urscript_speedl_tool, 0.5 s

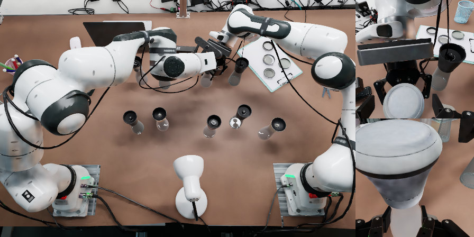R 131 974 555, -45 61 -65, -82 0 57, 50. L 131 852 556, 46 72 52, 74 1 -67, 89. Camera 1044, -2 95 32, 100 2 0

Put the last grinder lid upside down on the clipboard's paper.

speedl(in_tool([0.000, 0.000, 0.000, 0.00, 0.00, 0.00]), a=5) # right
rq_move(229) # right
speedl(in_tool([0.000, -0.001, 0.000, 0.00, 0.00, 0.00]), a=5) # left
rq_move(115) # left
